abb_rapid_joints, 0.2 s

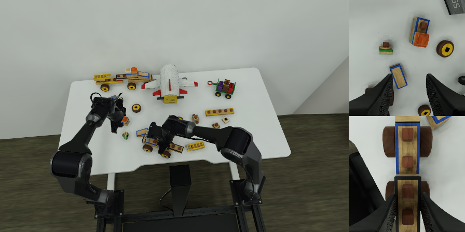R joints 55 114 -81 2 53 -13, 231 49 94, 8 17 -98, 92 -39 1, 31. L joints -12 90 -66 0 54 -90, 341 239 156, 25 -7 -97, 95 -19 26, 43. Camera -145 19 1007, 50 -3 -87, -7 -100 -1
T_ROB_R: MoveAbsJ [55.3,113.7,-81.4,2.0,53.2,-12.6], vmax, fine, tool0;
T_ROB_R: g_MoveTo 31.0;
T_ROB_L: MoveAbsJ [-11.6,90.5,-66.3,0.2,53.9,-89.8], vmax, fine, tool0;
T_ROB_L: g_MoveTo 42.8;

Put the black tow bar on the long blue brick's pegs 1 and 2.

T_ROB_R: MoveAbsJ [55.5,116.2,-79.5,1.7,53.7,-12.3], vmax, fine, tool0;
T_ROB_R: g_MoveTo 0.0;
T_ROB_L: g_MoveTo 43.4;
